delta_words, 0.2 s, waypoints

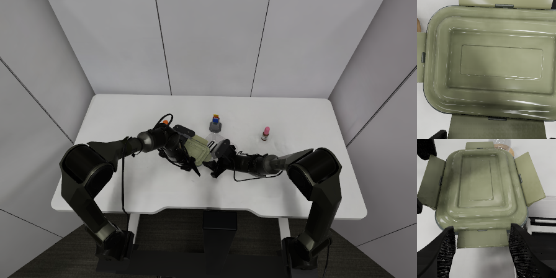R 3 824 463, -72 54 43, 52 2 85, 46. L -108 824 450, 8 99 14, 85 0 -52, 83. Camera 910, 0 83 56, 100 0 0

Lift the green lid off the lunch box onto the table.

R left 29 up 4 near 8 tipaway 1 close 10 L left 28 up 3 near 9 tipaway 0 close 9
